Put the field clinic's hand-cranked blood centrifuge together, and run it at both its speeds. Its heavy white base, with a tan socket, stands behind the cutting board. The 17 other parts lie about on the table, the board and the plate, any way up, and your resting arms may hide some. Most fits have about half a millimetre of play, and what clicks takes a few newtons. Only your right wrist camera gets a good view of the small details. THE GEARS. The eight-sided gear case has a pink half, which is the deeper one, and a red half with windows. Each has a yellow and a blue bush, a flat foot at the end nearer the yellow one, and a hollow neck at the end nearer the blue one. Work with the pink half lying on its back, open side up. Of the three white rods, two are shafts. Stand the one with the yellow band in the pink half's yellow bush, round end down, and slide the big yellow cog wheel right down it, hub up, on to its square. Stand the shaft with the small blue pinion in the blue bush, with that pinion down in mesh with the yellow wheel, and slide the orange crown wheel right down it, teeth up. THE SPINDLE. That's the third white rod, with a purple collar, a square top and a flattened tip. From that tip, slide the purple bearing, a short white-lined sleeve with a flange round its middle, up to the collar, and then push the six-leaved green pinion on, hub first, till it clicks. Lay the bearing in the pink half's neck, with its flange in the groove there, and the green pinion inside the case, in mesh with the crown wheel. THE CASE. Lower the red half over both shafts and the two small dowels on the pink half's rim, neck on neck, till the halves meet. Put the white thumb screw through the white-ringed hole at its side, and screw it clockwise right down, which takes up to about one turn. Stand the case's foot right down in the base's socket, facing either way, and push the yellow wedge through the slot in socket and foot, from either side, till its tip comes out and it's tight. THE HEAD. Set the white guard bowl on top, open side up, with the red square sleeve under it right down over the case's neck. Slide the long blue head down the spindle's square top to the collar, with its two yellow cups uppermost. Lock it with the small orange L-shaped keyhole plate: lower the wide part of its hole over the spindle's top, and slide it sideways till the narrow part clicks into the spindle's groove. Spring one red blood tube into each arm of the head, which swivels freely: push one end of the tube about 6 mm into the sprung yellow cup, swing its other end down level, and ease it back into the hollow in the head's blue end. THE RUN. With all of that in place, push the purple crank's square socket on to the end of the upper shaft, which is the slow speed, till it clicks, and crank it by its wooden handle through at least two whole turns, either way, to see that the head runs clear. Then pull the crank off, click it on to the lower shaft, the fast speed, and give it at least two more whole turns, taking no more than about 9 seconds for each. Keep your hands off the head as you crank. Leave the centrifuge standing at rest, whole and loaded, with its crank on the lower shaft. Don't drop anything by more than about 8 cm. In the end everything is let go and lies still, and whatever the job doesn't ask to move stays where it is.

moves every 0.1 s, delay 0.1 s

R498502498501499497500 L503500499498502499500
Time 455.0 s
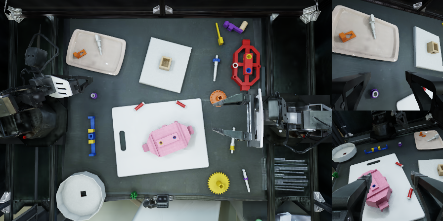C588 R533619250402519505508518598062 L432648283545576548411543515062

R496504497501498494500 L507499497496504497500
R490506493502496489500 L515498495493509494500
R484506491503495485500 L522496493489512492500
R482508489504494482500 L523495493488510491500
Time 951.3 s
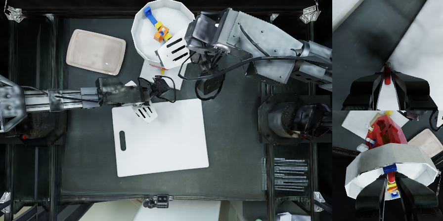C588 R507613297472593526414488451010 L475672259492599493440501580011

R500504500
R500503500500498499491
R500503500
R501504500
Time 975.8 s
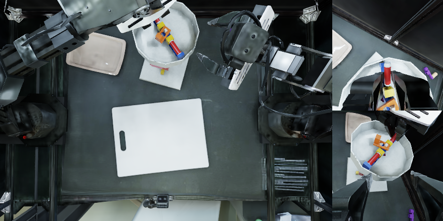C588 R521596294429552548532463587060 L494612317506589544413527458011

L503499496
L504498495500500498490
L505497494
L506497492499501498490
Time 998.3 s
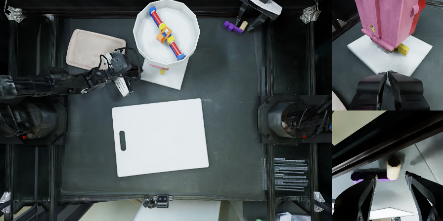C588 R579673340482593469586499448044 L479664296573557537455501589000

R506506502
R506503503
R507502504
R507501504500501500460
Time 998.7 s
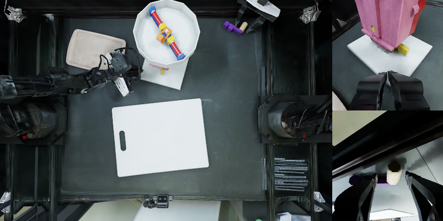C588 R579674340482593469585499448044 L479664296573557537455501589000

R507501504500501500460
R507500505500501500471
R506499505501501500482
R506499505501501500482
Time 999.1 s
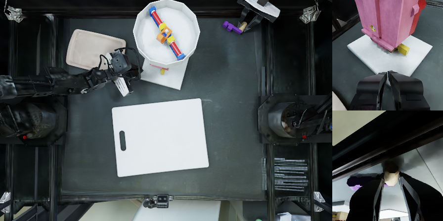C588 R579675339482593468586499448019 L479664296573557537455501589000

R506499506501501501482
R506499505
R506499506
R506499506
R506499506
R506499506
R506499506
R506500505
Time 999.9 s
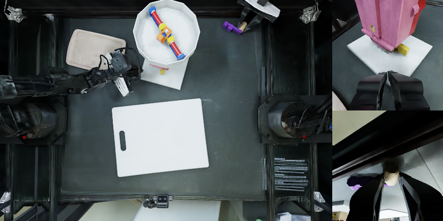C588 R579675339482593468586499449019 L479664296573557537455501589000

R506500505
R505499505
R506499505
R506499505
R506500504
R506500504
R506499505
R505500504
R506500504
R506495504
R506490504
R506479505
R506470507502503500490
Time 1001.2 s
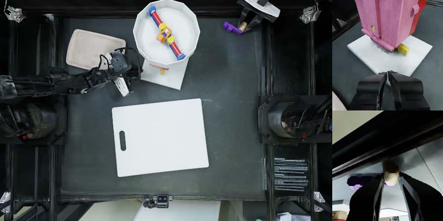C588 R579674338482592466586498450019 L479664296573557537455501589000

R506461508503502500490
R500500500500500500490
R500500500
R499506499
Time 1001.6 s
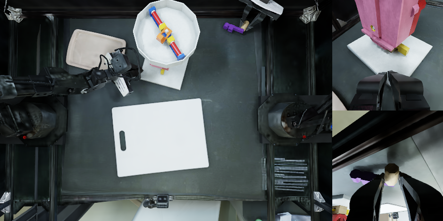C588 R579671339482592465586498450019 L479664296573557537455501589000

R500501498
R501501498
R501501497
R500501498
R500501498
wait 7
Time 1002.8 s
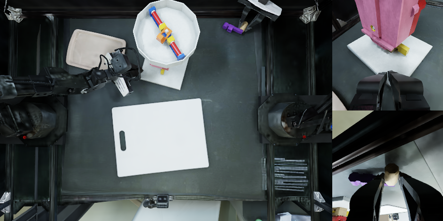C588 R579672338482592465586498450019 L479664296573557537455501589000

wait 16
R500499500
R500498498501500499490
R499497498503500498490
R498494498506500497490
R496491498508500496490
R494488498509499496490
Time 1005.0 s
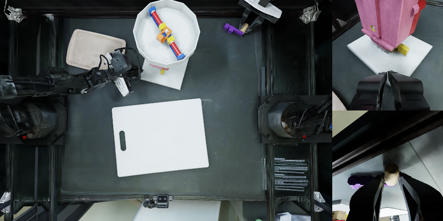C588 R580673337484593467585496448019 L479664296573557537455501589000

R490487497509497496490
R487488495508496496490
R485488495508495497490
R485488495508495497490
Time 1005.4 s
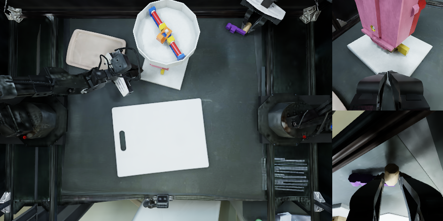C588 R581671337488596476584496446019 L479664296573557537455501589000

R485485495509494496490
R484483495509492496490
R484479496510490496490
R484476496511488496490
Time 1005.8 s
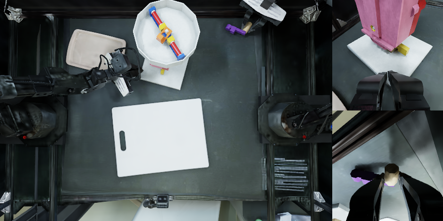C588 R581668336493598482585497448019 L479664296573557537455501589000

R484473496511486496490
R483472496511485496490
R482474496511483497490
R482477496512482498490
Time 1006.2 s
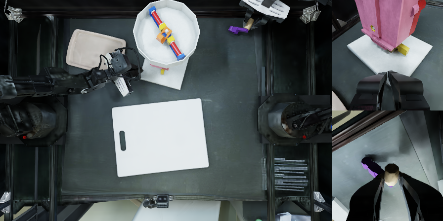C588 R579660336500600494591497460019 L479664296573557537455501589000

R480481496512480499490
R480485497512479500490
R478489497512477501490
R477491496511476501490
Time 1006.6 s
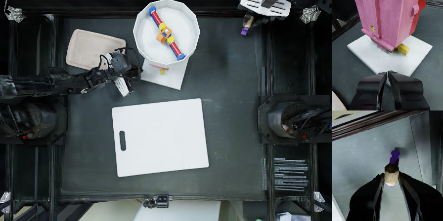C588 R576656335501600504597500476019 L479664296573557537455501589000

R476493496511475501490
R475493496512475502490
R475493496512475502490
R475493496512476502490
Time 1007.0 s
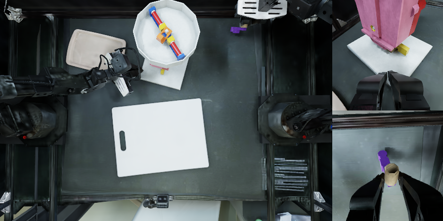C588 R573656335497599515600503501019 L479664296573557537455501589000

R475493496511476502490
R475493496511476502490
R475493496511476503490
R475493495512476503490
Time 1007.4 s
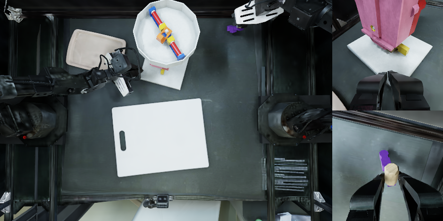C588 R569655335491596525596502527019 L479664296573557537455501589000

R476495495513479504490
R476496495513482505490
R477498495514487507490
R478499494515490508490
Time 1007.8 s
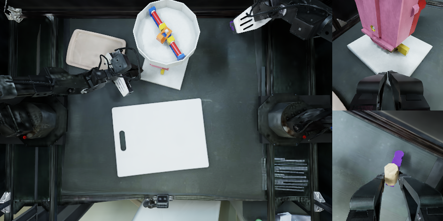C588 R566655335481592535589501546019 L479664296573557537455501589000

R479501494515493509490
R480501494516494509490
R480502494516494509490
R480502494516494509490
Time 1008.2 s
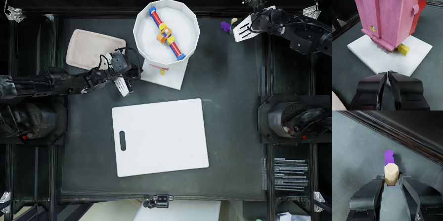C588 R563657334471583548587501549019 L479664296573557537455501589000

R481499494511495506490
R482499494510495506490
R482501494511495506490
R482502493510495506490
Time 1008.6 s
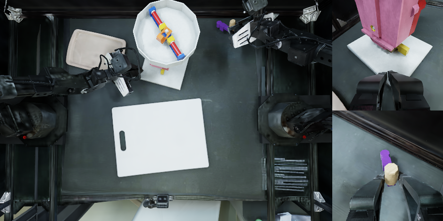C588 R561658334464571560586501551019 L479664296573557537455501589000

R483505493509495506490
R483505493509495506490
R484504492506495503490
R484502492503495501490
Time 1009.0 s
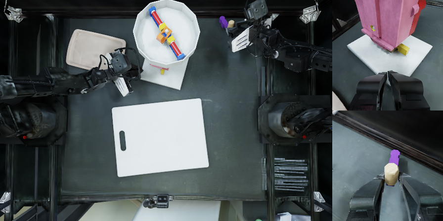C588 R560659334460563566586501552019 L479664296573557537455501589000

R486501492500495501490
R487501492500496500490
R487501493500496500490
R488501493500496500490
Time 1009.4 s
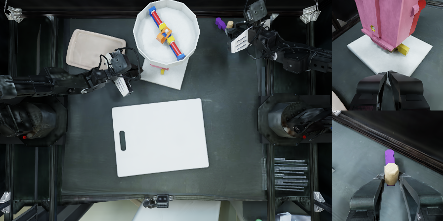C588 R560659334459563566585501552019 L479664296573557537455501589000

R487501493500496500490
R487501493500496500490
R487501493500496500490
R487501493501496500490
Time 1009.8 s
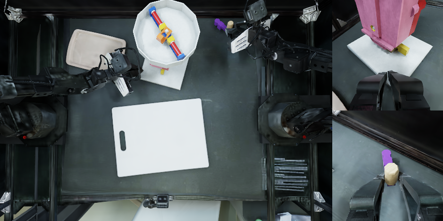C588 R560659334459563566585501552019 L479664296573557537455501589000

R487501493501496500490
R487501493500496500490
R487501492500495500490
R486501493500495500490
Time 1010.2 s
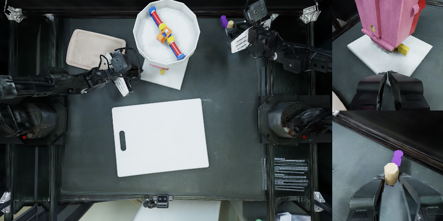C588 R560659334459563567586501552019 L479664296573557537455501589000

R486501493500495500490
R487501493500496500490
R487501493500496500490
R488501494500496501490
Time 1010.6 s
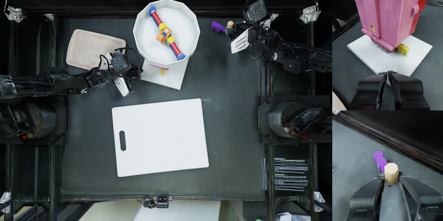C588 R560659334459563566585501552019 L479664296573557537455501589000

R487501493501496500490
R487501494501496500490
R487500493500496500490
R487501493500496500490
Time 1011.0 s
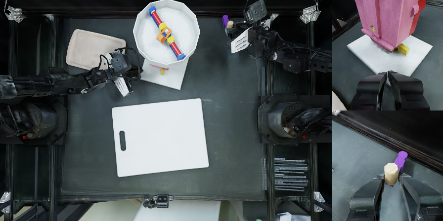C588 R560659334459562566585501552019 L479664296573557537455501589000

R487500493500496501490
R487500494501496501490
R487500494501496500490
R487501493500496500490
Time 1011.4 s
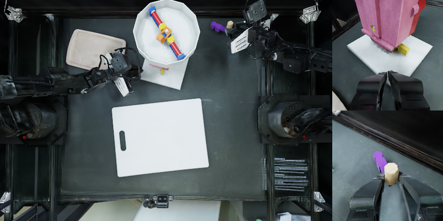C588 R560659334459562566585501552019 L479664296573557537455501589000

R488501493500496500490
R487501493500496500490
R487501493500496500490
R487500493500496500490
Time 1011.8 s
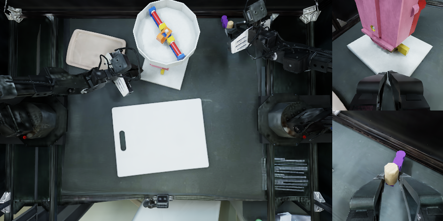C588 R560659334459563566585501552019 L479664296573557537455501589000

R487500493500496500490
R487500494501496500490
R487500494501495500490
R486500494501495501490
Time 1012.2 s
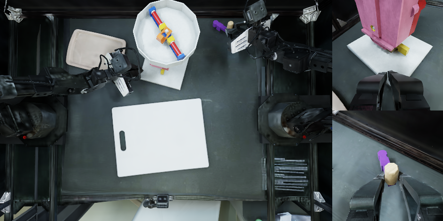C588 R560659334459563566585501552019 L479664296573557537455501589000

R486500493501496501490
R487500493500496500490
R488501493500496500490
R488501493500496500490
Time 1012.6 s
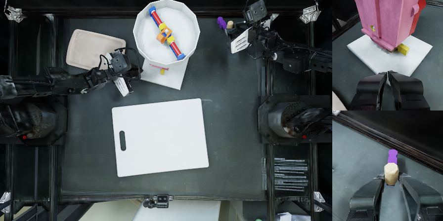C588 R560659334459563566585501552019 L479664296573557537455501589000

R487500493501496500490
R487500493501496500490
R487499494501496501490
R486500493500496501490
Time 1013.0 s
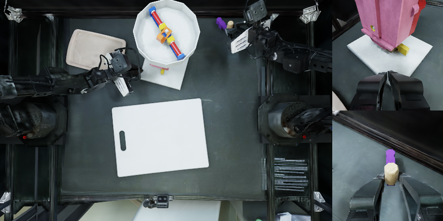C588 R560659334459563566585501552019 L479664296573557537455501589000

R486500493500496500490
R487500493500496500490
R487500494501495500490
R486500494501495500490
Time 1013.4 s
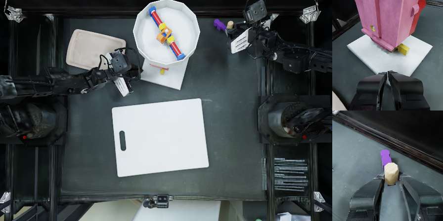C588 R560659334459563566586501552019 L479664296573557537455501589000

R487499494501496501490
R487500494500496501490
R487500494500496501490
R487501493500496500490
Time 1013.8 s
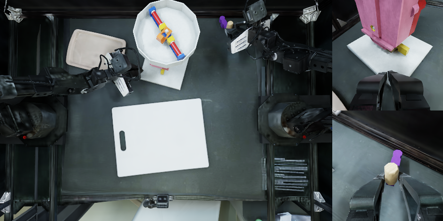C588 R560659334458562566585501552019 L479664296573557537455501589000

R487500494501496500490
R487500494501496500490
R487500494500496500490
R488500494500496500490
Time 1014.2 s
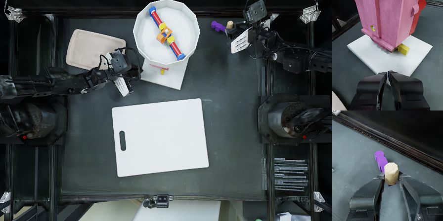C588 R560659334459563566585501552019 L479664296573557537455501589000

R488500493500496500490
R487500494501496500490
R487499494501496501490
R487499494501496501490
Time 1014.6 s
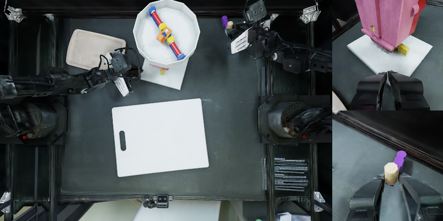C588 R560659334459563566585501552019 L479664296573557537455501589000

R488500494500496500490
R487500494500496500490
R487500494500496500490
R486499494501496501490
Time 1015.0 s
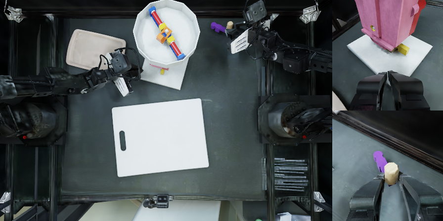C588 R560660334459563566585501552019 L479664296573557537455501589000

R486500492502496501490
R486500489502495502490
R486503482503494503490
R485505477505493503490
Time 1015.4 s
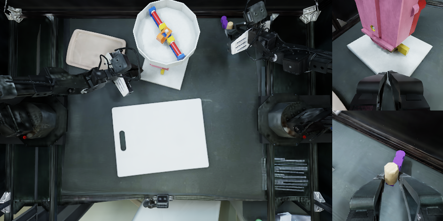C588 R560660333458562567585501552019 L479664296573557537455501589000

R484505474506491504490
R484506472505491504490
R485507473505492504490
R485507474505492503490
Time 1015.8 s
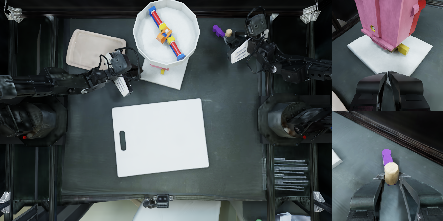C588 R559661327452555568583501556019 L479664296573557537455501589000

R487505480503493502490
R488506483504494502490
R489508484504494503490
R488507486503495503490
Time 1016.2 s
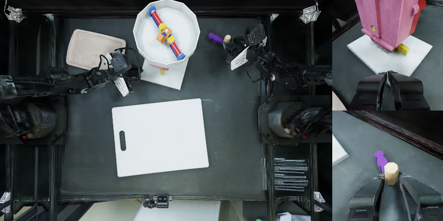C588 R558663323449550569581501559019 L479664296573557537455501589000

R489507488504495503490
R489509489504495503490
R489507490503496503490
R489506490503496503490
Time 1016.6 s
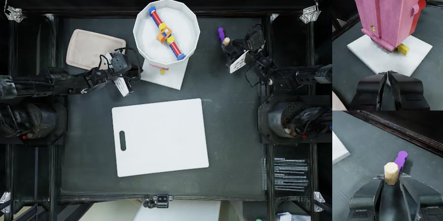C588 R558665322446545571580501560019 L479664296573557537455501589000

R489506490504496503490
R489505490504496503490
R490504490504495503490
R490503490502495502490
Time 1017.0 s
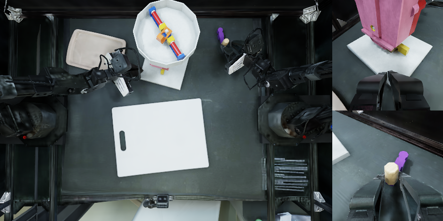C588 R558666322445540573580501560019 L479664296573557537455501589000

R490502490501496501490
R491502490500496500490
R491502490500496500490
R491502491500496500490
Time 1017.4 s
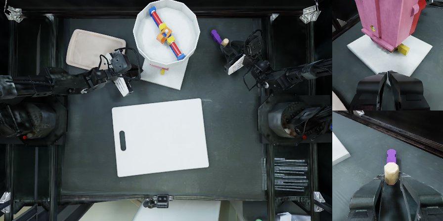C588 R557666322444538574580501560019 L479664296573557537455501589000

R491502490500496500490
R491502490499496500490
R491501490500496500490
R491502490499496500490
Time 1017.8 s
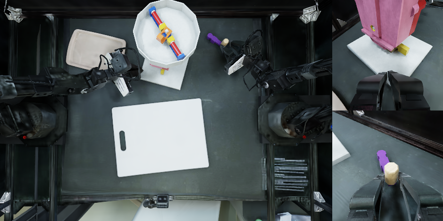C588 R557666322444538574580501560019 L479664296573557537455501589000

R490501490500496500490
R491502490499496500490
R491501490500496500490
R491501490500496500490
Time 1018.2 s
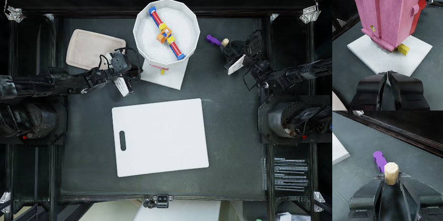C588 R558666322444538574580501560019 L479664296573557537455501589000

R490501490500496500490
R490502490500496500490
R490501490500495500490
R490501490500495500490
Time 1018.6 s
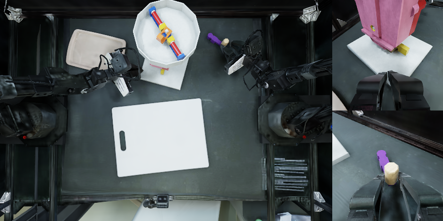C588 R557666322444538574580501560019 L479664296573557537455501589000

R490501490500495500490
R491501490499496500490
R491501490499496500490
R491501491500496500490
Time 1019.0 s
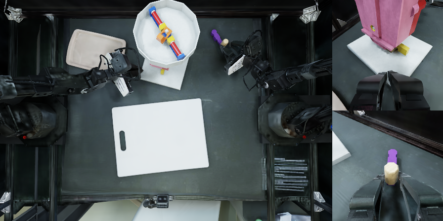C588 R557667322444538574580501560019 L479664296573557537455501589000

R490500491500496500490
R490500491500496501490
R491501491500496500490
R491500491500496500490
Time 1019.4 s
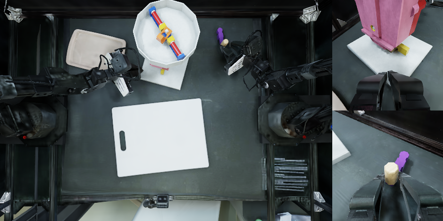C588 R557667322444538574580501560019 L479664296573557537455501589000

R491500490500496500490
R491501490500496500490
R491500491500496500490
R491500491500496500490
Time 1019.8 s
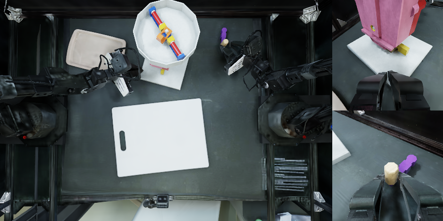C588 R557667322444538574580501560019 L479664296573557537455501589000

R491500491500496500490
R490500491500496500490
R490500491500496500490
R492500492500497500490
